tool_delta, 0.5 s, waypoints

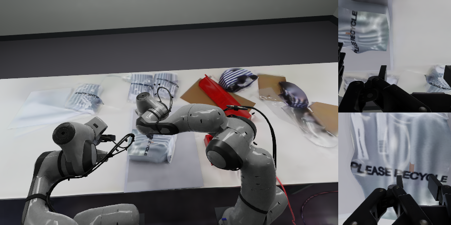R -142 938 597, 2 100 -1, -8 -1 -100, 47. L -355 739 441, -6 89 46, -100 -3 -6, 89. Camera 1123, -2 77 64, 100 3 0

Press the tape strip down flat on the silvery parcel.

R505508500498499500542
